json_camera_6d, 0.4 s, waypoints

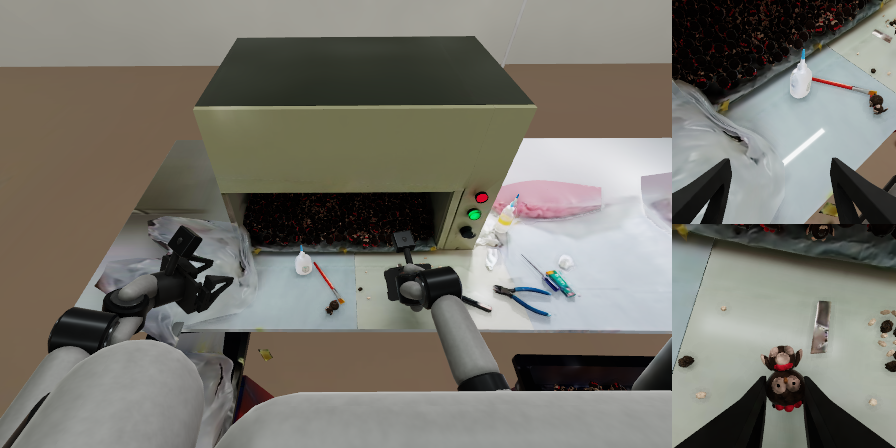R 148 134 792, -11 12 99, 98 -15 13, 23. L -236 97 663, 54 -11 84, 77 47 -43, 63. Base. Camera 717, -1 -69 -72
{"right": {"position": [0.148, 0.134, 0.792], "rotation": [-0.159, -0.982, 0.100, 0.981, -0.146, 0.130], "gripper": 0.023}, "left": {"position": [-0.236, 0.097, 0.663], "rotation": [0.345, -0.878, -0.331, 0.771, 0.466, -0.433], "gripper": 0.063}, "base": [0.000, 0.000, 0.000]}

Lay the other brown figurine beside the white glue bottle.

{"right": {"position": [0.016, 0.157, 0.770], "rotation": [-0.397, -0.917, 0.044, 0.865, -0.358, 0.352], "gripper": 0.017}, "left": {"position": [-0.236, 0.097, 0.663], "rotation": [0.345, -0.878, -0.332, 0.771, 0.467, -0.433], "gripper": 0.064}, "base": [0.000, 0.000, -0.001]}
